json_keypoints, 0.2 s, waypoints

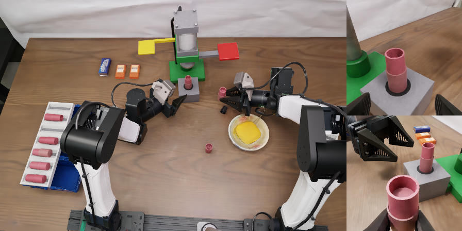R 409 -94 112, 23 93 -30, 97 -25 -3, 25. L 436 64 97, 68 -70 -21, -72 -70 -3, 58. Camera -6 -4 856, 41 10 -90, 6 -100 -8
{"right": {"points": [381.8, -204.7, 148.4, 387.4, -88.0, 112.9, 430.9, -99.2, 111.4]}, "left": {"points": [354.3, 148.2, 121.7, 408.2, 37.0, 95.7, 464.6, 91.5, 97.7]}}

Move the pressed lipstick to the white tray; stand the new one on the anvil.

{"right": {"points": [389.4, -207.7, 153.1, 398.8, -91.4, 118.6, 437.0, -101.1, 118.7]}, "left": {"points": [360.7, 151.8, 119.4, 415.3, 40.5, 95.6, 471.2, 95.5, 95.9]}}
